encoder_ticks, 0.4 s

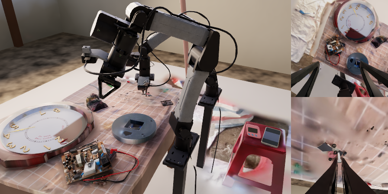R joints 21 114 77 -53 0 -93, 336 -104 15, 0 0 -100, 92 39 0, 13. L joints 41 77 97 -84 6 11, 222 394 296, 41 20 -89, 47 -88 2, 98. Camera -200 939 644, 39 -77 -50, -89 -45 -1
2283,3341,2922,1443,2050,993,13,2510,2920,3154,1093,2120,2169,98

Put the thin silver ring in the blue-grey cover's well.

2283,3343,2928,1433,2050,993,11,2510,2920,3154,1093,2120,2169,98
